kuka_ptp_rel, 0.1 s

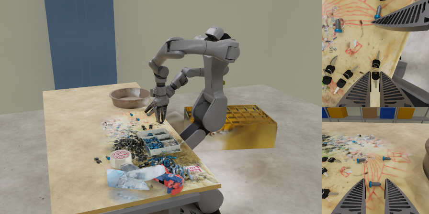R joints -143 -10 13 -154 16 -46 1, 342 -264 22, 76 6 -65, 8 -100 -1, 54. L joints -16 -6 118 -92 -136 56 30, 308 -102 19, 0 0 -100, -96 -28 0, 24. Camera 960 1686 808, -32 -88 -34, -94 34 0

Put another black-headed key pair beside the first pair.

R: GRIP(55.8)
L: GRIP(14.9)
